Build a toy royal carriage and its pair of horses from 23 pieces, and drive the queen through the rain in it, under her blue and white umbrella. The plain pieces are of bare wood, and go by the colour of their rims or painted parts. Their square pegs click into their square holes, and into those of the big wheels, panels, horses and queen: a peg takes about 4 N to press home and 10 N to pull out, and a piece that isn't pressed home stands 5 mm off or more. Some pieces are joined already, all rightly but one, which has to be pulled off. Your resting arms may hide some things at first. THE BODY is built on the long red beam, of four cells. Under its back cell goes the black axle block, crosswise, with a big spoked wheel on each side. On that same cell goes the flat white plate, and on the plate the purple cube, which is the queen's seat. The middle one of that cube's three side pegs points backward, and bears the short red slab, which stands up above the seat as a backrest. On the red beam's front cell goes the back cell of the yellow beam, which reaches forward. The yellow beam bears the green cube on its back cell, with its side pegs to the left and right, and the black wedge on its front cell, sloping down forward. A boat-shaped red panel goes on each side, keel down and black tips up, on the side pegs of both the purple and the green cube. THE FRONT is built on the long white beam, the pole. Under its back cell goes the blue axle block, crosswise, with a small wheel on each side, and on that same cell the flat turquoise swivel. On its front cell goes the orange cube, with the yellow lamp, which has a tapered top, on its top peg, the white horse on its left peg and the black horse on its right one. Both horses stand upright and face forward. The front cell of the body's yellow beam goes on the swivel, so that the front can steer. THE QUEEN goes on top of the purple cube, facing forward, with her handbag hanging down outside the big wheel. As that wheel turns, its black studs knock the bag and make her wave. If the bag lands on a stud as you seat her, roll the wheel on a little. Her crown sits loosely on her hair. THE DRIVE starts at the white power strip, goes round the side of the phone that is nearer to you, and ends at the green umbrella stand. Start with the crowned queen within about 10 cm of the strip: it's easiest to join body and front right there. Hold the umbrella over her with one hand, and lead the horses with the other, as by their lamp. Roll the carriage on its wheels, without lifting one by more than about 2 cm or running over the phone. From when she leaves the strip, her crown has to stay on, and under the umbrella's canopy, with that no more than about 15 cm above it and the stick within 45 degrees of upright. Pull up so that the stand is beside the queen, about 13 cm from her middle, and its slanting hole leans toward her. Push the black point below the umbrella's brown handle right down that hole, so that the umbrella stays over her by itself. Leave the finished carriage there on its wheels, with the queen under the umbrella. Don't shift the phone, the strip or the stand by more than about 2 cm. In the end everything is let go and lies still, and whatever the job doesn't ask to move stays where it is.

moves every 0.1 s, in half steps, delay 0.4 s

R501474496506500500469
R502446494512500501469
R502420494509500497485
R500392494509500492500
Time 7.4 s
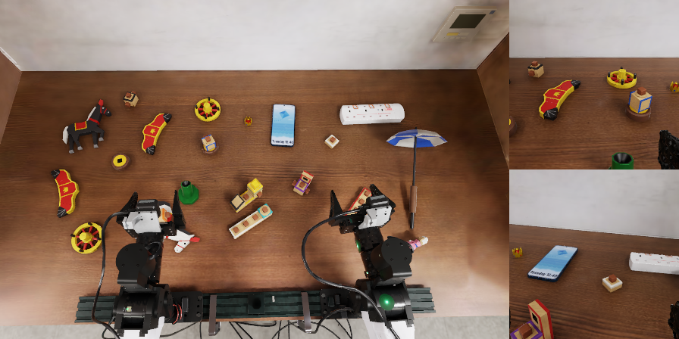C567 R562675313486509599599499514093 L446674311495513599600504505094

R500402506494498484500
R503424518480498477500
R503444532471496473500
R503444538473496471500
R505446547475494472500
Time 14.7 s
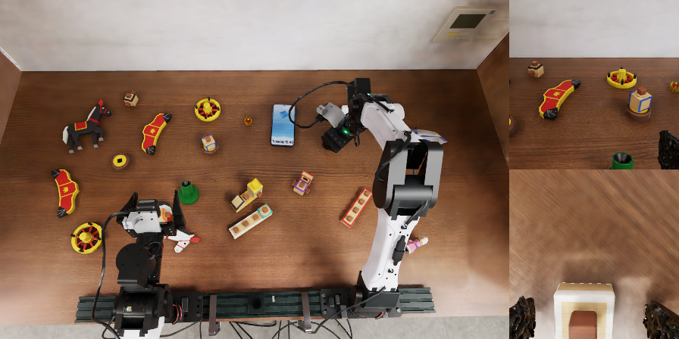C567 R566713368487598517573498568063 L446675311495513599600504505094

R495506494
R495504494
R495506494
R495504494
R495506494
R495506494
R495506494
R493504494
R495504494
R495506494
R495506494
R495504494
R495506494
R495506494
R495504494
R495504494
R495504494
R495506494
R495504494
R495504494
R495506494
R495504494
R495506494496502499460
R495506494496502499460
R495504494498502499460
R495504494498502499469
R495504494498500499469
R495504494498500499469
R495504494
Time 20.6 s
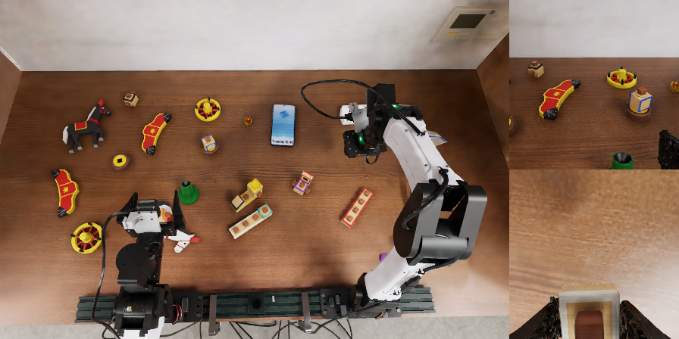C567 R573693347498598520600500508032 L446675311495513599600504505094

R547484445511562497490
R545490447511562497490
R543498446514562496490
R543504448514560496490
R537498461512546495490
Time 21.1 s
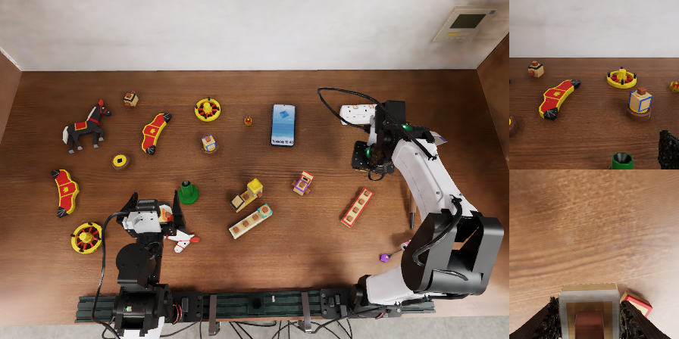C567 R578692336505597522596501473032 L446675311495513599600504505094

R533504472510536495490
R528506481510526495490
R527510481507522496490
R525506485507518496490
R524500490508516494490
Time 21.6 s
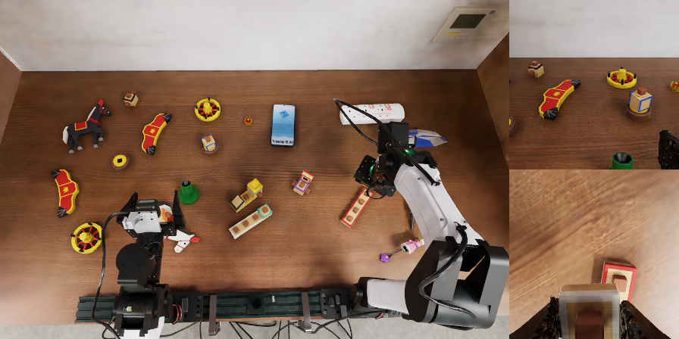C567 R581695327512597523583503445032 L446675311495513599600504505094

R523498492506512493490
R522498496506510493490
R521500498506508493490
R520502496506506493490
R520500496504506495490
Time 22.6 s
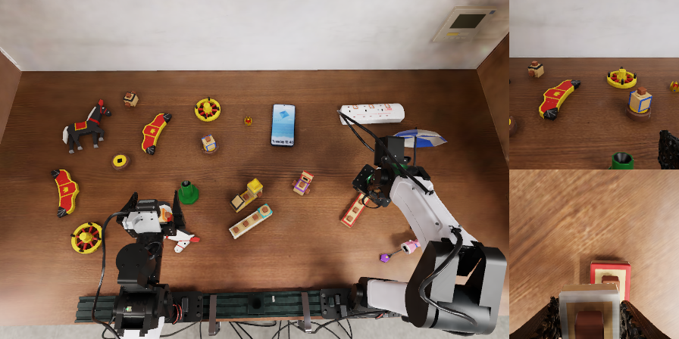C567 R582703324514596525577505437032 L446675311495513599600504505094

R520490497504506495490
R520490497504506495490
R520492497504506495490
R520492497504506495490
R515490498504504495490
R513490500504504495490
R513490500504504495490
R513490500504504495490
R513488500504502495490
R513490500504502495490
R511490499
R511490499
R510490501
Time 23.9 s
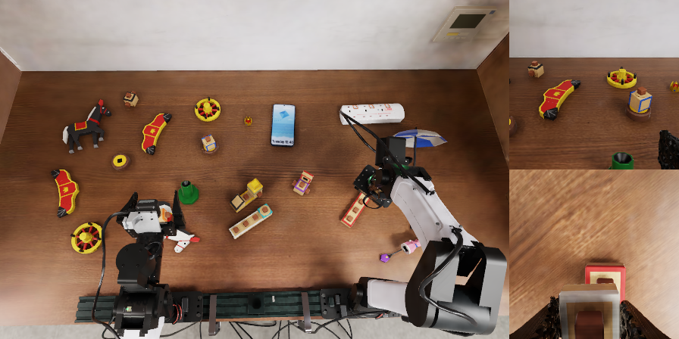C567 R583703324514596524576505436032 L446675311495513599600504505094

R510490501
R510490501
R508490500
R508490500
R508490500
R508490500
R508490500
R508492500
R506496500
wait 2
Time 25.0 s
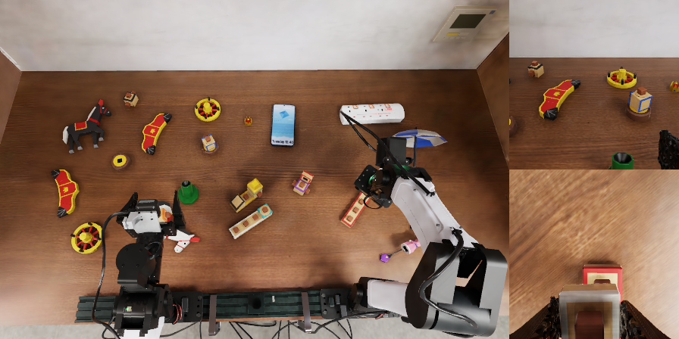C567 R584702324516596525576505435031 L446675311495513599600504505094

hold
R500506500498500499490
R500512500496500501490
R500516500
R501522498494500500490
R501528496491500502490
R500528494489500501490
R499526496491500502490
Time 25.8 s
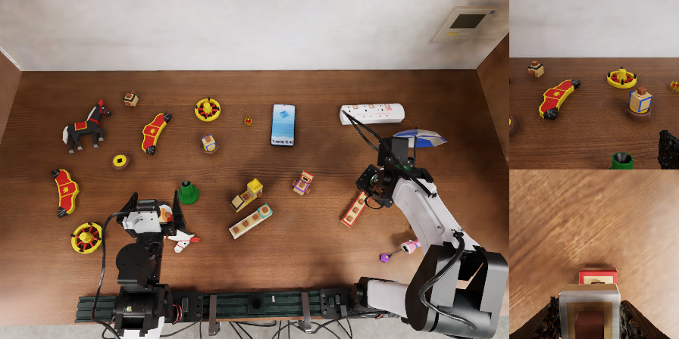C567 R585701324517595526575505435031 L446675311495513599600504505094

R499524496491500502490
R499520496491500502490
R499518496493500502490
R499514498
R499514498
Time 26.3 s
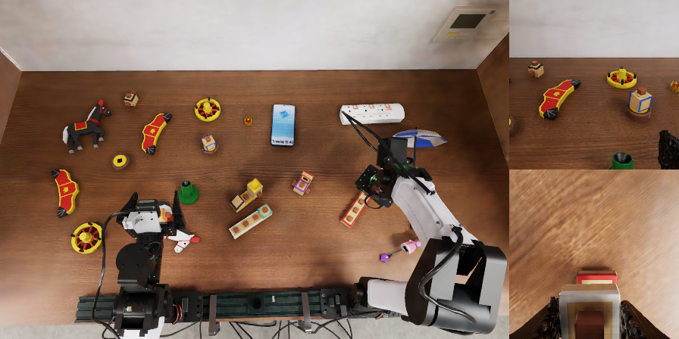C567 R585703324517595525575504434031 L446675311495513599600504505094

R499514498494498500490
R497514497494498500490
R499510498
R498508499
R498508499
R498508499
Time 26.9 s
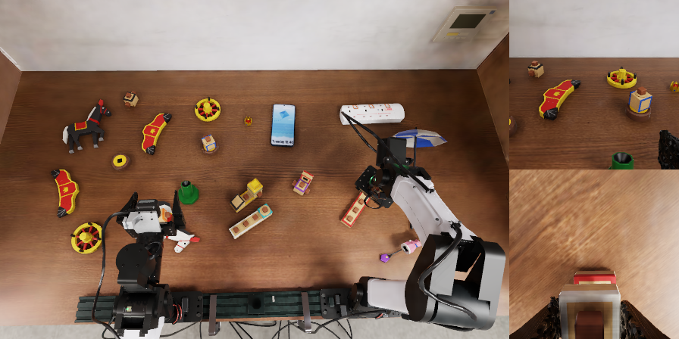C567 R585705324517596523575503434031 L446675311495513599600504505094

R498508499
R498508499
R498504499
hold
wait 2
R501500502
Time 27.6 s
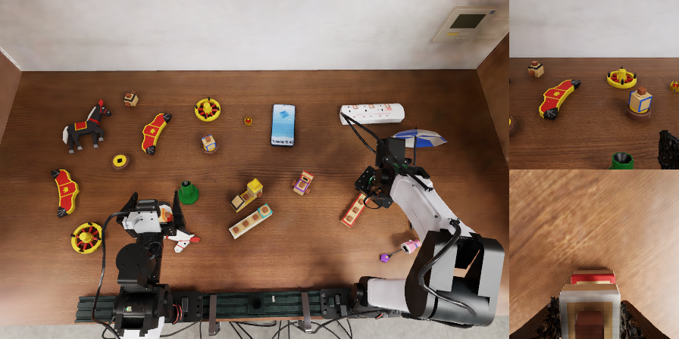C567 R585706323516596521575502434031 L446675311495513599600504505094

R503498503501500498490
R501498502
R501498504
R501498504
R501498504
R501498504
R501498504
R501498504
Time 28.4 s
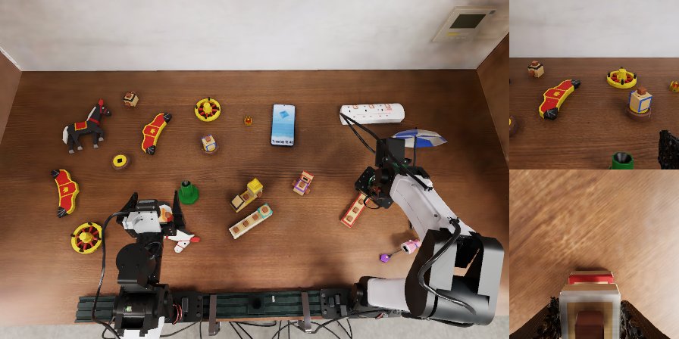C567 R586706323517596521575501434031 L446675311495513599600504505094

R501496504
R499496504
R501496504
R501496504
R501496504
R501496504
R499498504
R497500503
R499500504
hold
hold
hold
R498500499499500502490
R497502497
R496500499
R496500499
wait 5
R499506498
R499510496496500501490
R499514496
R499514496
R499510496496500501490
R499512496
R499512496
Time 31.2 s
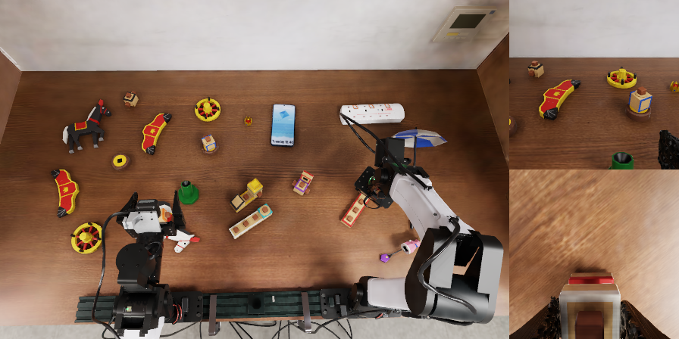C567 R586707323517596520575500434031 L446675311495513599600504505094

R501508498
R500502500
hold
R499506496498500501490
R498512491495500503490
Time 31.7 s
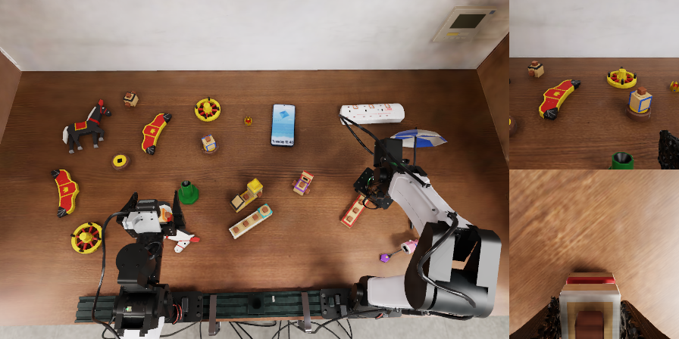C567 R586708323517597518575499434031 L446675311495513599600504505094

R497516489493500502490
R494522486491500503490
R493524481489500503490
R494524477486500504490
R493524475486500504490
R491524474488500505490
R491524474488500505490
R491524474488500505490
R491524474488500505490
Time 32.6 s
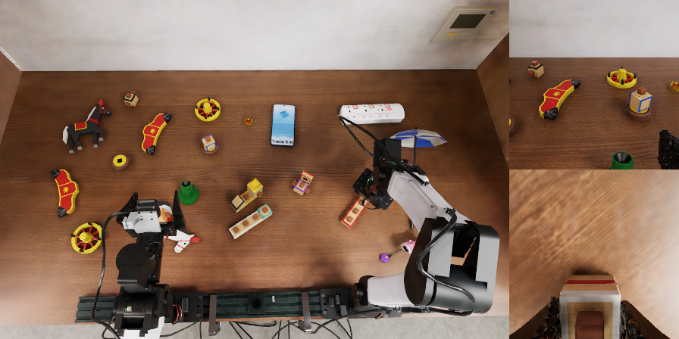C567 R586710322516597516575498434031 L446675311495513599600504505094

R491524474488500505490
R495518482491500503490
R497514489495500503490
R498510491
R499508496498500501490
R497508495
R497508495
R498508493
R498508493
R498508493
R498508493
R498508493
R498508493
R498508493
R498508493
R498508493
R498508493
R498508493
R499504498498500499533
R500500500500500500533
R500500500500500500526
R502490507
R502488507
R502490507
R502488507507500498500
R502488507507500498500
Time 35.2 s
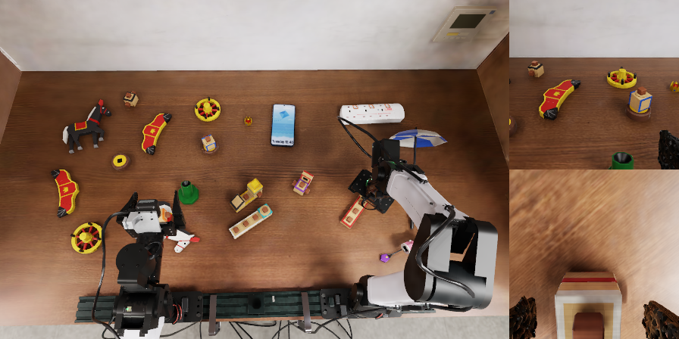C567 R585711321515598513575497434062 L446675311495513599600504505094

R502490507507500498500
R502488507507500498500
R502488507507500498500
R504488507507500498500
R504488507507500498500
R504488507507500498500
R502488509507500498500
R499462504511500497500
R496438501516500496500
R474410509518488497500
R455396524520478496500
R439404545518468497500
R432412559520462497500
R450436550517468499500
R446446542513466500500
R436448540509460498500
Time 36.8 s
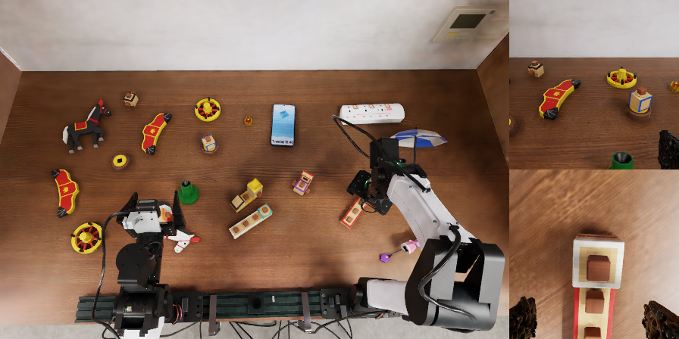C567 R580702319514598515580497440062 L446675311495513599600504505094

R445454538511466499500
R440458534510464501500
R432460532508460500500
R441462531508466500500
R437462529508464500500
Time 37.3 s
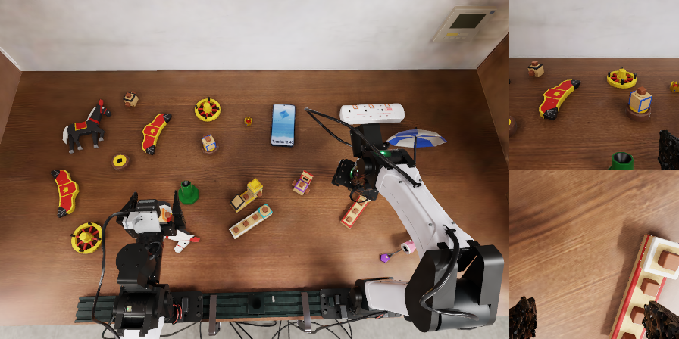C567 R568694325510597521591499459062 L446675311495513599600504505094

R428460525508460500500
R436464525508466500500
R433464522508464500500
R426464518508462500500
R436466519508466502500
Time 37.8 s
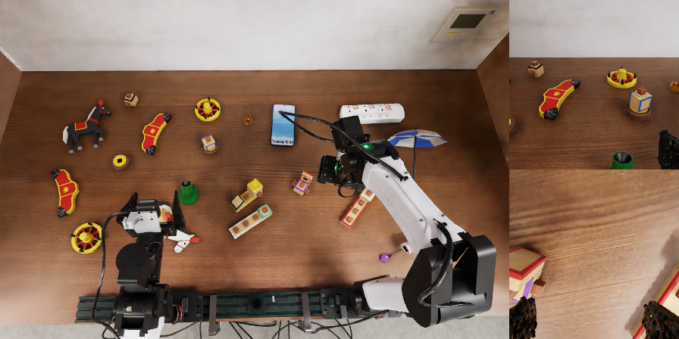C567 R556691327505597522598499480062 L446675311495513599600504505094

R431466515510464503500
R423468513508460502500
R432470511508466502500
R429470508508464502500
R422470504508462502500
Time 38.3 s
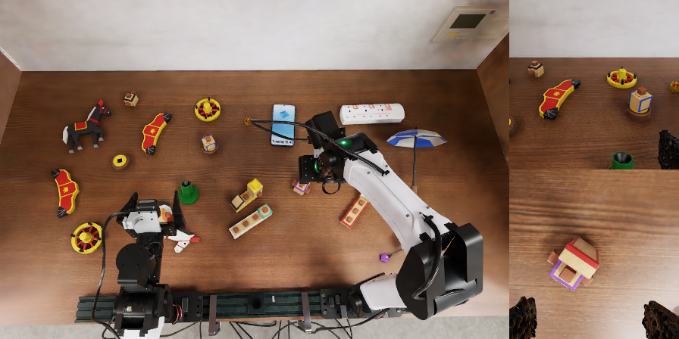C567 R543688328500597523600500503062 L446675311495513599600504505094

R429470506510466503500
R427474501509464505500
R421476498507462504500
R429476500509466505500
R426480497509464505500
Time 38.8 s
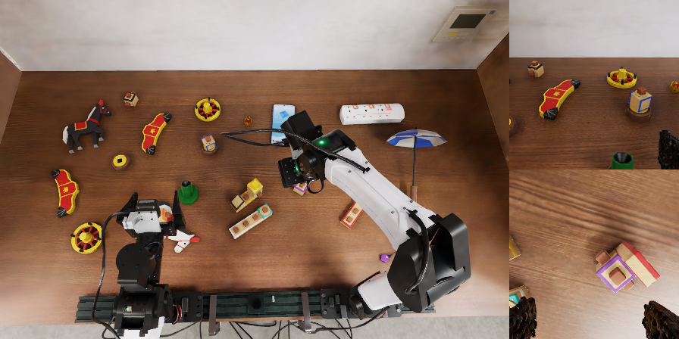C567 R530687327495597522597499525062 L446675311495513599600504505094

R428482496509466505500
R426482497509466505500
R445480503509476505500
R454484507508480507500
R457488510510482507500
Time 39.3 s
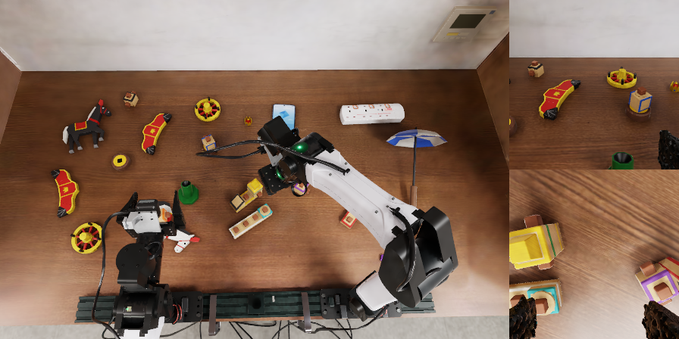C567 R518688324491598520589499545062 L446675311495513599600504505094

R458490508510484507500
R461492505508484507500
R469492505507488506500
R477496506505490504500
R481498509505492504500
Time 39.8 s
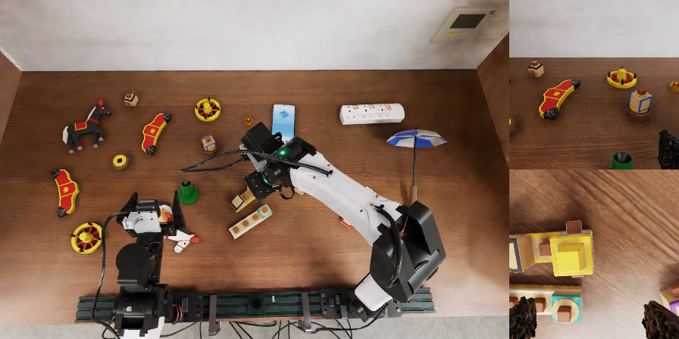C567 R510690322488597519583499556062 L446675311495513599600504505094

R483502509505494504500
R483504508505494504500
R486502504503496503500
R491500502503496503500
R492498500
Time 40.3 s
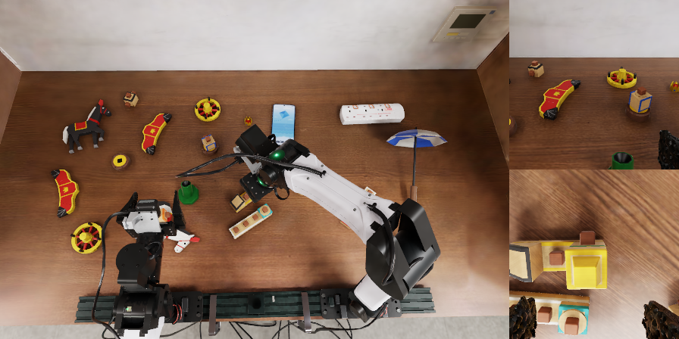C567 R507691322486597520580499560062 L446675311495513599600504505094

R492498498
R492496500
R492494500
R492494500
R492494500
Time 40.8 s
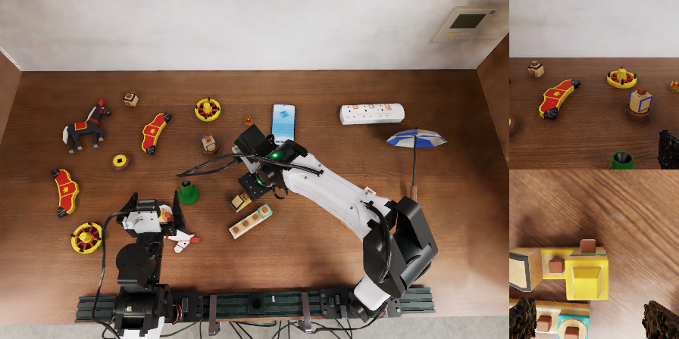C567 R506692323485597521580499560062 L446675311495513599600504505094

R492494500
R492494500
R492494500
R494494498
R496494499
R498494499
R498494499
R500494500
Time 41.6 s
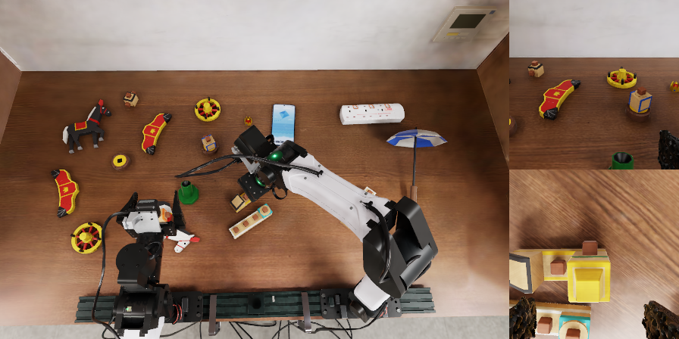C567 R505692323485597521580499560062 L446675311495513599600504505094

R499494502
R499494502
R499494502
R499494502
R499492502
R499510504500500500500
R496522507499500498500
R498530506
R499538504493500494500
R501538502493500494500
R501534504493500494500
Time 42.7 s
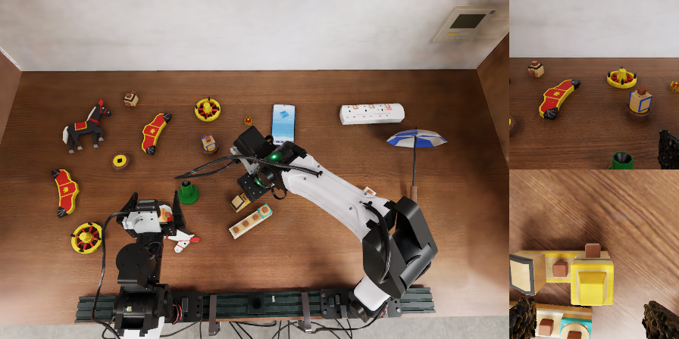C567 R505693323484596522579499561062 L446675311495513599600504505094

R501530504495500494500
R501524504
R500522506
R500522506
R503524505495502496500
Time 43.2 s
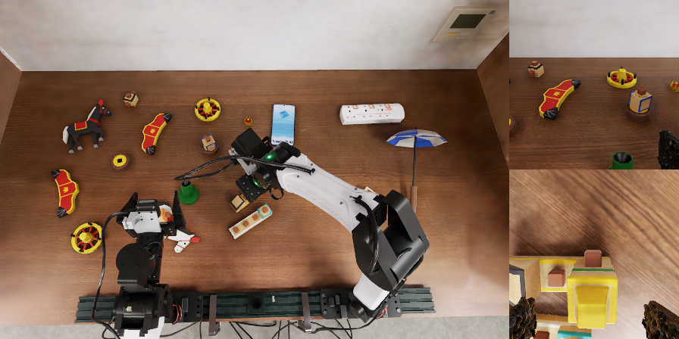C567 R504697324486597520579499562062 L446675311495513599600504505094

R506522502495502494500
R506518502495502496500
R505512504
R503510503
R503510503
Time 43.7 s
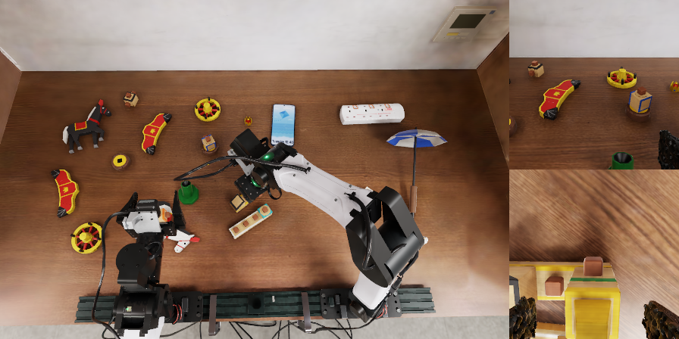C567 R503700325486597519578499562062 L446675311495513599600504505094

R505510504
R505510504
R505510504
R505510504
R505510504
R503508503
R501504502
R501504502
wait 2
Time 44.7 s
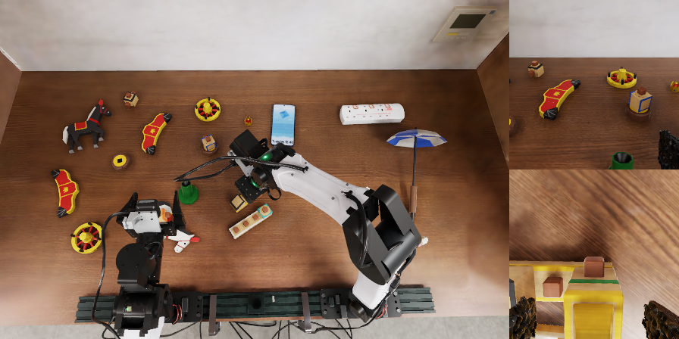C567 R503701324487597518578499562062 L446675311495513599600504505094

hold
hold
R499498504
R498496506
R498496506
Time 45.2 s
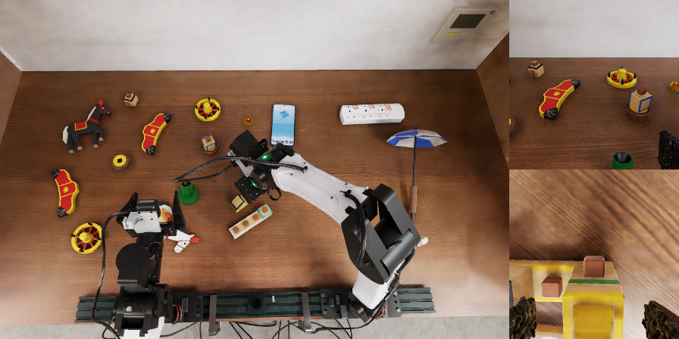C567 R504702324487598517578499562062 L446675311495513599600504505094

R498496506
R498494506
R498494506
R498494506
R498494506
R498494506
R498494506
R499496504
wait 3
R499498502502500501460
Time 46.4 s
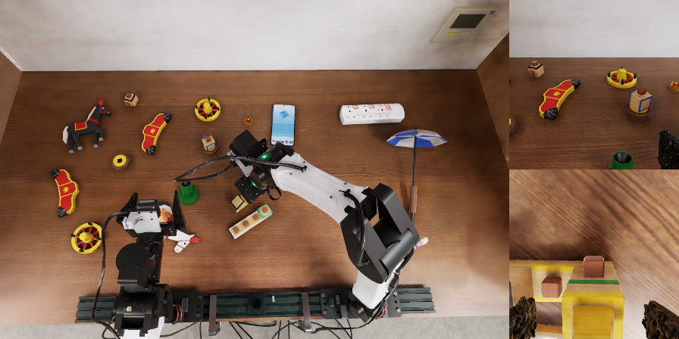C567 R504702324488598517578499562062 L446675311495513599600504505094

R499498502502500501460
R499500502502500501460
R499500502502500501470
R499498502502500501471
R499500502502500501471
hold
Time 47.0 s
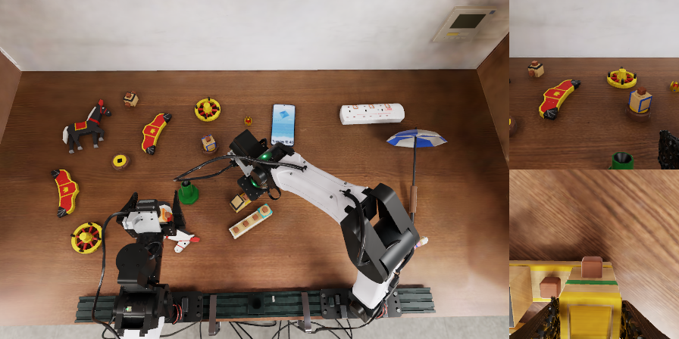C567 R504702324488598517578499562031 L446675311495513599600504505094

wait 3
R500474500505500504490 L500500500500500500488
R501448496508498507490 L500500500500500500488
R503424490500506515490 L500500500500500500494
R504402487491512522490
R499402489484520533490 L501474498504500499500
R495412488480524538490 L501448498508500500500
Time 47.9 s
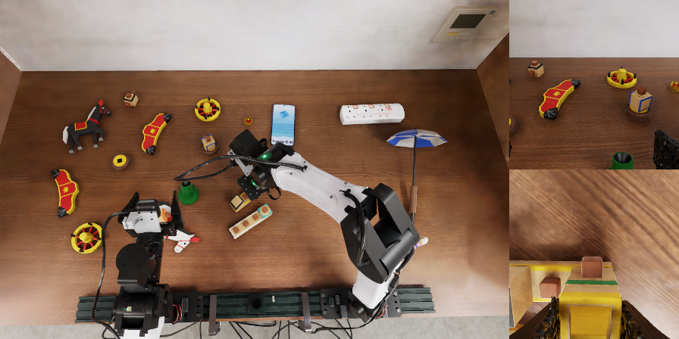C567 R504702325487598517578499562031 L446675311495513599600504505085

R496424480474526538490 L514428502514508494500
R493430475472526540490 L527420508517516486500
R491426474471526541490 L544430513517528478500
R489422474471526541490 L556440515514536473500
R489418474471526541490 L565446513511542470500
